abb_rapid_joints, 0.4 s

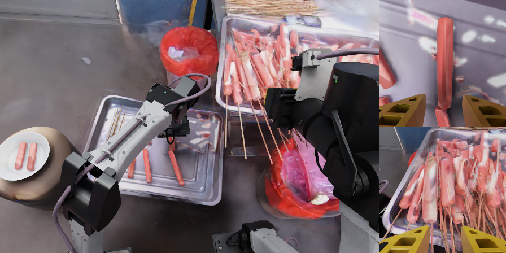R joints 0 65 109 -76 3 2, 247 -238 636, 86 -5 -52, -6 -100 0, 27. L joints -39 116 106 -69 -8 -37, 350 -28 324, 24 -1 -97, -3 -100 0, 31. Camera -3 4 996, 47 -12 -87, -14 -99 6
T_ROB_R: MoveAbsJ [0.2,64.7,109.1,-75.5,3.4,2.1], vmax, fine, tool0;
T_ROB_R: g_MoveTo 26.8;
T_ROB_L: MoveAbsJ [-39.4,116.0,105.5,-68.7,-7.7,-36.5], vmax, fine, tool0;
T_ROB_L: g_MoveTo 31.0;

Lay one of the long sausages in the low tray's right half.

T_ROB_R: g_MoveTo 27.5;
T_ROB_L: MoveAbsJ [-39.4,116.3,105.9,-68.4,-8.3,-36.7], vmax, fine, tool0;
T_ROB_L: g_MoveTo 31.5;
